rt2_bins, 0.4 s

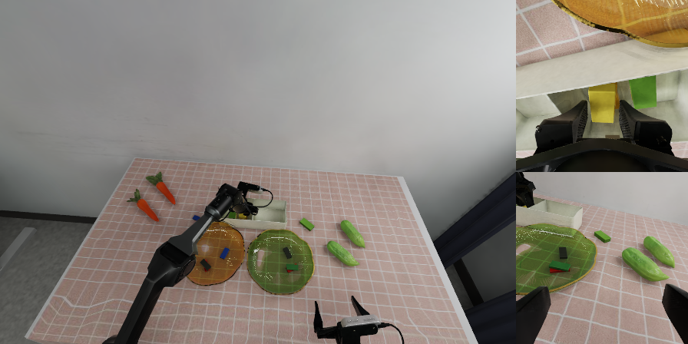R 178 -274 133, 95 10 -30, 16 -97 17, 100. L 529 29 56, 34 -16 -93, 28 96 -6, 36. Camera -41 -44 903, 68 3 -73, 7 -100 3

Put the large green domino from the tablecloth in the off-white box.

0 128 128 128 128 128 128 0 123 135 150 125 121 134 163
